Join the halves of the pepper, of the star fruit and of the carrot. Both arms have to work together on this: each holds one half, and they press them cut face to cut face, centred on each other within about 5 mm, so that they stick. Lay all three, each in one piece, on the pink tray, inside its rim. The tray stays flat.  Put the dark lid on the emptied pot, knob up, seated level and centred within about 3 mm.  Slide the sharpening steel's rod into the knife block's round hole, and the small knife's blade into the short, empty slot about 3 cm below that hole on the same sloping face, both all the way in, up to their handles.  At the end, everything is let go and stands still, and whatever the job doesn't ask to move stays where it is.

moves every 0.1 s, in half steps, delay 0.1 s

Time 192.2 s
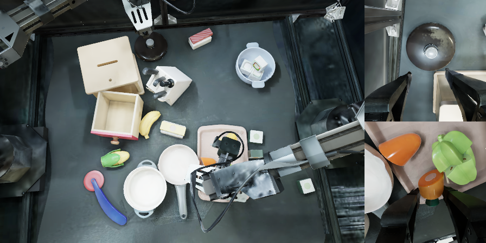C576 R524674246506600495594492466029 L473658361507599507532504405049

R494500497 L504518496
R494500497 L504518496
R494500497 L504518496
R496498498 L504516496
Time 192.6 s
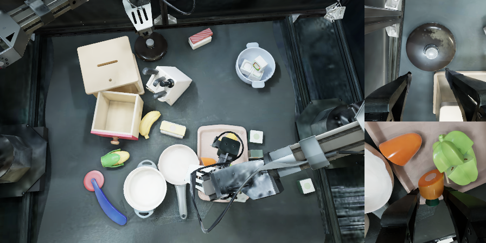C576 R524675245506600496594493466029 L474659361507600506531504405049

R494498497 L502512496
R494498497 L502506498
R496498500 L502504498
R496496500
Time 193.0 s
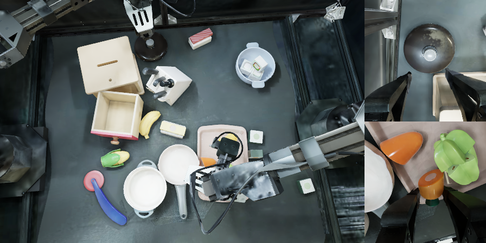C576 R523675245505600496594493467029 L474661361508600505530502405049

hold
hold
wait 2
R502488500
R500474500
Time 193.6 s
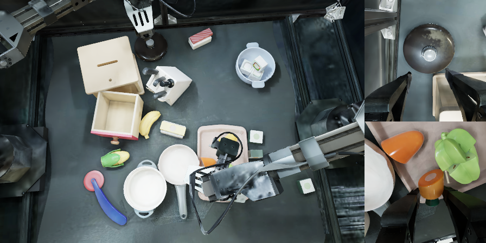C576 R523674245506600496594493467029 L474661361508600505530502405049

R500446502498504500490
R500420504494508501490
R502410516488520499490
R501410526482532498490
